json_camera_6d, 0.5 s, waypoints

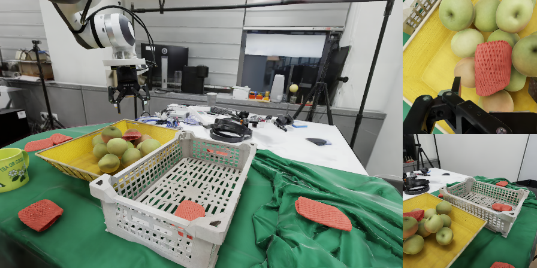R -262 -81 741, 14 99 -3, -97 13 -22, 83. Camera 357, 5 -94 -34
{"arm": {"position": [-0.262, -0.081, 0.741], "rotation": [0.216, -0.063, -0.974, -0.966, 0.131, -0.223], "gripper": 0.083}}

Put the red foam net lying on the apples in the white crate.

{"arm": {"position": [-0.272, -0.078, 0.749], "rotation": [0.242, -0.033, -0.970, -0.964, 0.105, -0.245], "gripper": 0.084}}
